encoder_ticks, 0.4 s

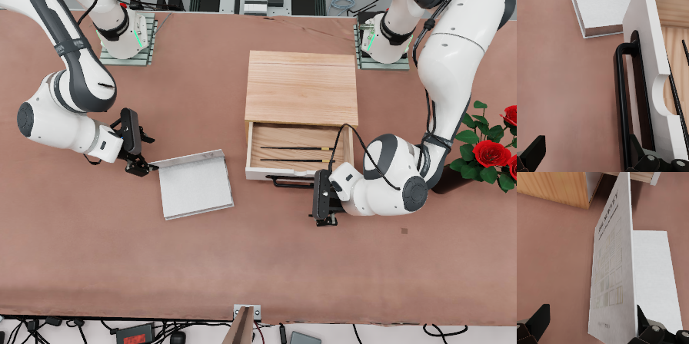R joints -9 16 24 -119 31 130 -112, 533 -291 168, -13 49 -86, 97 24 0, 89. L joints -4 47 -21 -75 -14 119 80, 661 183 146, -17 -43 -89, -99 7 16, 89. Camera 880 23 1045, -32 0 -95, -1 100 1
1946,2232,2316,689,2403,3525,770,89,2004,2586,1811,1192,1888,3400,2954,89

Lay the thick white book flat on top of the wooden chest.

2027,2183,2326,669,2309,3565,939,89,1970,2694,1836,1389,1918,3330,2921,89
